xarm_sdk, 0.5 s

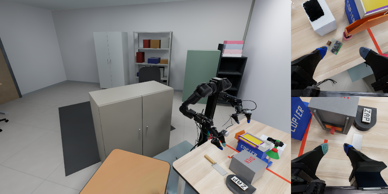R 256 -186 104, 71 8 -70, 10 -99 0, 43. L 217 209 150, 58 -28 -76, -44 -90 -1, 94. Camera 590 -1112 843, -76 52 -39, 56 83 0
right.set_servo_cartesian([255.9, -186.0, 103.8, -179.6, -45.8, 5.5])
right.set_gripper_position(389)
left.set_servo_cartesian([217.3, 208.8, 150.2, -179.3, -40.2, -26.6])
left.set_gripper_position(842)

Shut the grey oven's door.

right.set_servo_cartesian([203.6, -224.5, 150.2, -179.9, -40.2, 22.7])
right.set_gripper_position(399)
left.set_servo_cartesian([217.2, 208.9, 150.1, -179.2, -40.2, -26.7])
left.set_gripper_position(850)
